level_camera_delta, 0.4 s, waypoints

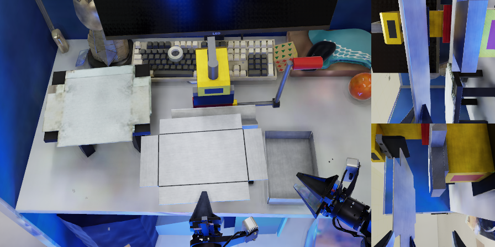R 192 843 355, -78 7 62, 7 100 -3, 49. L -15 804 311, -2 -2 100, 3 100 2, 2. Camera 1011, -6 85 52, 100 7 0

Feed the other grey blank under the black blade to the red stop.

R463508524502500507493 L534548499498500504498
